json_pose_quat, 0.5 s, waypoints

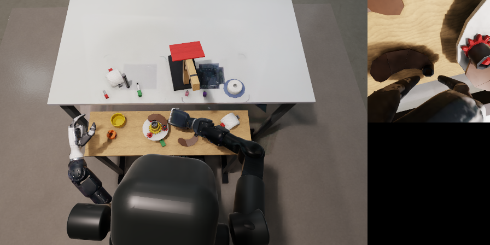R 480 14 -50, 46 13 -88, 9 98 19, 26, tips -1 90 168, 6 138 173, -6 102 117, -26 105 118, -44 107 116. L 385 370 144, 78 -59 22, 57 81 14, 47, tips -6 73 182, -5 140 187, 9 98 122, 27 101 123, 45 104 119. Camera 12 -37 1085, 37 1 -93, 4 -100 0
{"right": {"position": [0.480, 0.014, -0.050], "rotation": [0.231, 0.065, 0.967, 0.081], "gripper": 0.026, "thumb": [-0.001, 0.090, 0.168], "index": [0.006, 0.138, 0.173], "middle": [-0.006, 0.102, 0.117], "ring": [-0.026, 0.105, 0.118], "little": [-0.044, 0.107, 0.116]}, "left": {"position": [0.385, 0.370, 0.144], "rotation": [0.756, 0.241, 0.578, -0.192], "gripper": 0.047, "thumb": [-0.006, 0.073, 0.182], "index": [-0.005, 0.140, 0.187], "middle": [0.009, 0.098, 0.122], "ring": [0.027, 0.101, 0.123], "little": [0.045, 0.104, 0.119]}}

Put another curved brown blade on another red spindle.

{"right": {"position": [0.491, 0.018, -0.073], "rotation": [0.227, 0.066, 0.968, 0.085], "gripper": 0.032}, "left": {"rotation": [0.756, 0.241, 0.578, -0.191], "gripper": 0.052, "index": [-0.005, 0.139, 0.187]}}
